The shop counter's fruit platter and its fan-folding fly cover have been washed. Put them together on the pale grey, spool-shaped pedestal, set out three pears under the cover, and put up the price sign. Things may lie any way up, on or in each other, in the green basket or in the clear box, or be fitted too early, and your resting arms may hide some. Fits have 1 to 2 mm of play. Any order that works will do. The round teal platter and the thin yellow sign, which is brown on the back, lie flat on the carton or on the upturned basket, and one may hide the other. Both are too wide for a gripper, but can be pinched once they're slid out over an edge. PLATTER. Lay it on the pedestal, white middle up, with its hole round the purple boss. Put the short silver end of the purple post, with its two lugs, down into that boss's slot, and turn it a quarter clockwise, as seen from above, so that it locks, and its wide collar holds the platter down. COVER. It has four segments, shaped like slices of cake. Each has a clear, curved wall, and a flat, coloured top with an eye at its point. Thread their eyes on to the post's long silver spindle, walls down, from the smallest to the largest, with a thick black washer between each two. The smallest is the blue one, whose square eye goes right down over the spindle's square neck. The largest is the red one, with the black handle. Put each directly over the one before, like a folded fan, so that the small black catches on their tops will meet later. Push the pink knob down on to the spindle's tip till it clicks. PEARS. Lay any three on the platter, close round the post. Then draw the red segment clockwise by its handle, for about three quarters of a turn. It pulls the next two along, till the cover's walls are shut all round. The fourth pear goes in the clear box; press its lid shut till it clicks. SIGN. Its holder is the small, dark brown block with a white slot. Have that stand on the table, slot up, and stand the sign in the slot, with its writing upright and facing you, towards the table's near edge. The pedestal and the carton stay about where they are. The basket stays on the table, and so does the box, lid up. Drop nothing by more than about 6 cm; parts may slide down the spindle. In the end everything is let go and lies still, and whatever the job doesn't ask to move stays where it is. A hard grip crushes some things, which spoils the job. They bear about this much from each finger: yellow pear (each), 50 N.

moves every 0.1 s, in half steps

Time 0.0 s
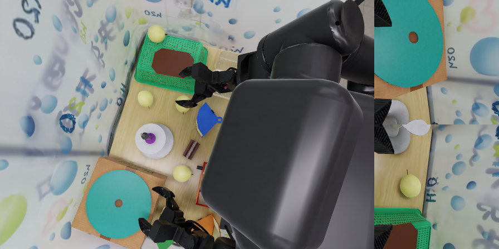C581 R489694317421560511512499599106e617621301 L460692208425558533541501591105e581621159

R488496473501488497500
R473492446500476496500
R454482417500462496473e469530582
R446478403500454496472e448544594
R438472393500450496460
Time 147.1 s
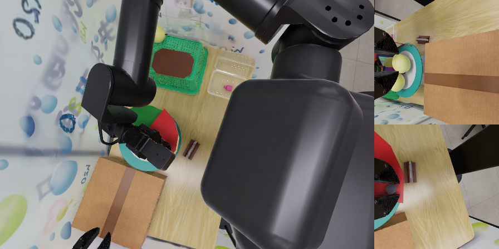C581 R482669250532591474437500422017e492582342 L440651195525582551407506536027e496582119

R466496461500554500500
R463496465500552500500
R460496468500552500500e498532494
R457496471501552502500e498540490
R456496474498554501500
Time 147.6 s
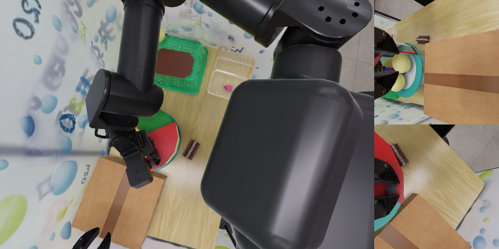C581 R473669243518592464409501458017e491587340 L440651195525582551407506536027e496582119

R453496477498554501500
R451496484498554501500
R448496487498554501500
R447496494498554501500
R446496499498556501500
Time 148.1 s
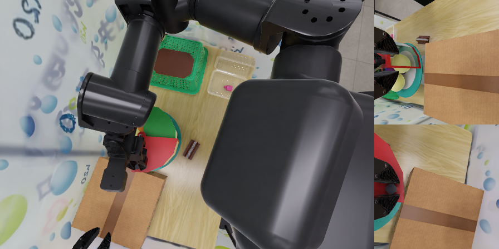C581 R459669241495592461401500513017e491603334 L440651195525582551407506536027e496582119

R446494505496556501500
R447494507496556500500e509552467
R447496513496556500500
R443496524498562501500
R444498532497566499500
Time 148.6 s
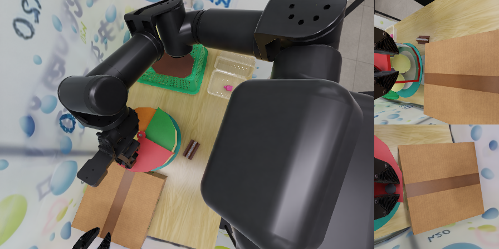C581 R448669244477591466416500555017e494615328 L440651195525582551407506536027e496582119

R445498540499570498500e508484531
R449500551501570497500e509480541
R458500554503560501500
R473502547501554502500
R477502547500554500500
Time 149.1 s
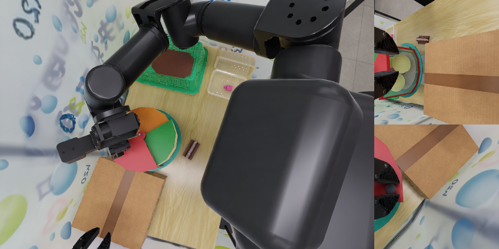C581 R437669255463591484460500592017e498616334 L440651195525582551407506536027e496582119

R482500549500556500500e520504525
R487498552500556500500e517498528
R495500555503552501500
R499500554501554502500
R504500552500556500500
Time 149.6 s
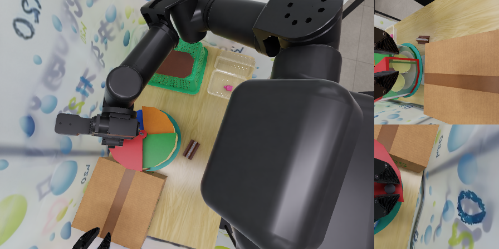C581 R435669268460592503512502599016e502616339 L440651195525582551407506536027e496582119

R508500557502554499500e476412539
R514498559504552500500
R520500559506552500500
R527500550504552500500e464406494
R531500548504552500500
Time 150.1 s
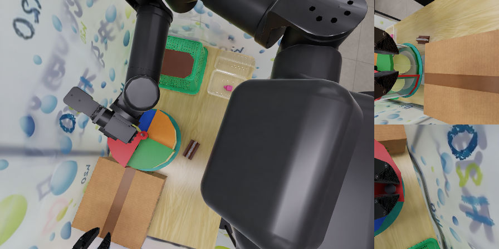C581 R439669280466592520556502583016e495596343 L440651195525582551407506536027e496582119

R535500547506550500500
R539500541504552499500e464436462
R535500532504542499500
R530500523504530499500
R522500513501520497500
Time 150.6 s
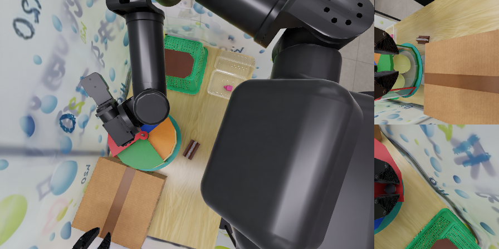C581 R447669289478591534586501552016e488585336 L440651195525582551407506536027e496582119

R518500508501514497500
R512500504502508499500e491482488
R507500502e495484491
R504500500
R504500500
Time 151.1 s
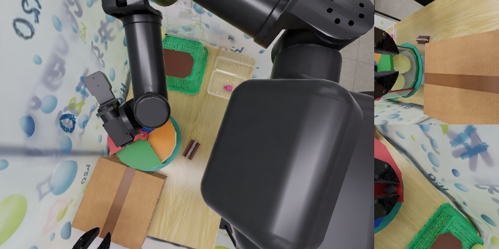C581 R448669290480591536588501547016e487582334 L440651195525582551407506536027e496582119

R504500500
R504500500
R504500500
R504502500
R504502500499500498522
R504502500499500498522
R500500500500500500517
R497500499500500500506
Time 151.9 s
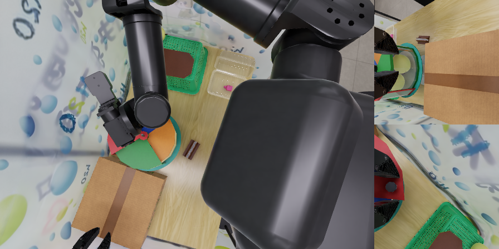C581 R449669290481591536588500547037e487582334 L440651195525582551407506536027e496582119

hold
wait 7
R501484497
R504468492
R515446494498496501500
R530436500495494498500e515438522
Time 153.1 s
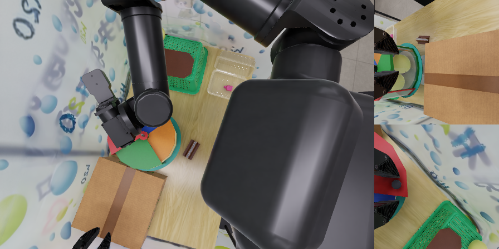C581 R452662289483592535587498548037e489578336 L440651195525582551407506536027e496582119

R565478525490486491500e541462564
R589524543484478487500
R611560557483480478500
R611570552485480478500
R610576553485480478500
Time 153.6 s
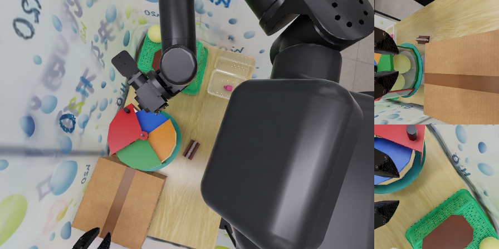C581 R475671299491598519576495565037e507578357 L440651195525582551407506536027e496582119

R610578553485482478500
R608578554485484478500
R607578552486482480500
R601578554487482482505
R604580555486484480505
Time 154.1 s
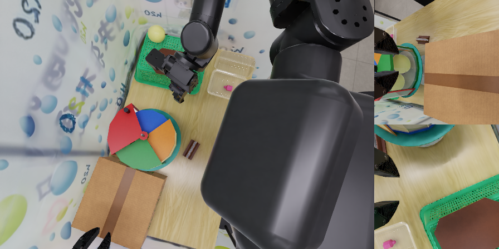C581 R502692311506600504561493579039e533582371 L440651195525582551407506536027e496582119

R602580556486484480505e591522519
R600580554488484479500e573524511
R603580553488484479500
R603580553486482480500
R606580554486482480500
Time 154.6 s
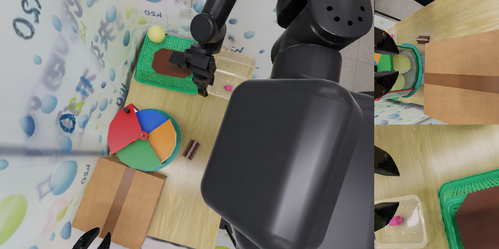C581 R524710322522597494546496589043e547586374 L440651195525582551407506536027e496582119

R605580557488482479500
R604576555488482479500
R601572554488480479500
R577552540494486483500e479534491
R551532528498492490500e493526494
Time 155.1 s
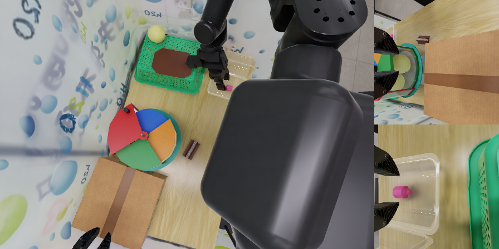C581 R549729335539591488530500595043e540593372 L440651195525582551407506536027e496582119

R522516509
R508504504
hold
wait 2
R509520496
R519540495
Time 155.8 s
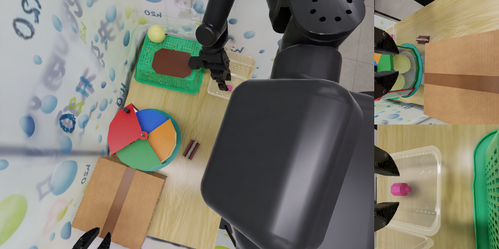C581 R552733335540591487530500595043e538596371 L440651195525582551407506536027e496582119

R524542495
R519536495
R513532495
R512532498
R506520500500500500460
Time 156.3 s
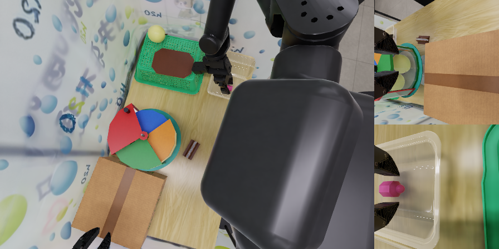C581 R556741334540591488529500596038e535602368 L440651195525582551407506536027e496582119

R503506501500500500460
R498502501500500500468
R497500499500500500475
R497500499500500500475
R498500501500500500475
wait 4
R500486500
R500470500
